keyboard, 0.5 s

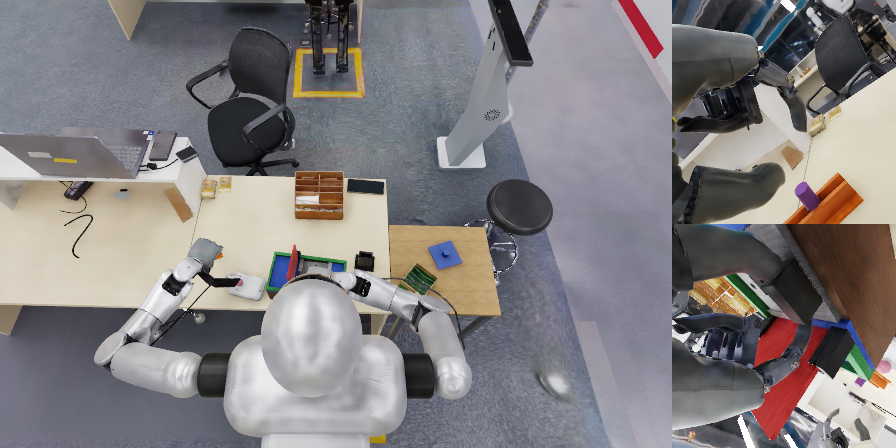R -77 1284 448, -6 94 32, -99 -11 13, 43, tips 47 117 110, 43 171 116, 15 109 55, -1 115 59, -24 114 57. L -419 1236 550, -26 90 36, -47 21 -86, 35, tips 42 -119 94, 44 -151 129, 17 -105 64, 1 -110 63, -23 -110 63. Camera 1402, 0 88 48, 100 0 0

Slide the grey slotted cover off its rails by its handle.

R> a5 s28 x43 L> z5
